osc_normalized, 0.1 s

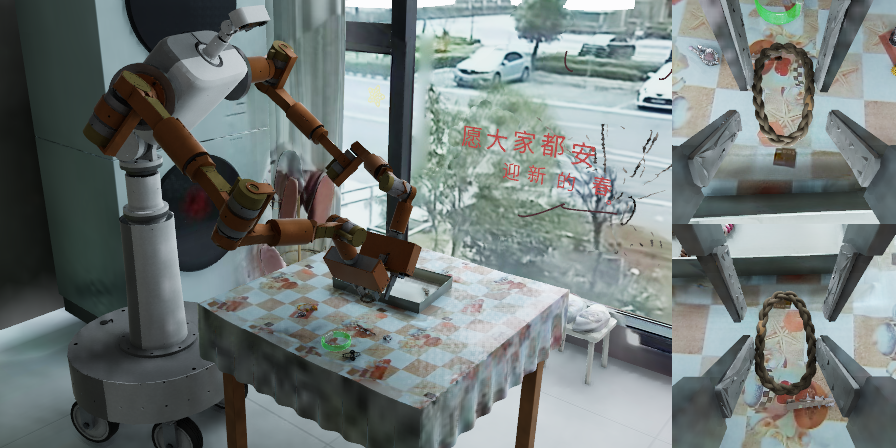R 509 -85 76, 16 50 -85, 95 -30 0, 38. L 520 -50 70, -16 -51 -84, -96 29 0, 56. Camera 999 -1677 881, -32 88 -34, 94 34 0

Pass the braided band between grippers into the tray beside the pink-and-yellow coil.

[0.000, 0.000, 0.000, 0.000, 0.000, 0.000, 0.14, -0.001, -0.004, -0.006, 0.000, 0.000, 0.000, -0.33]
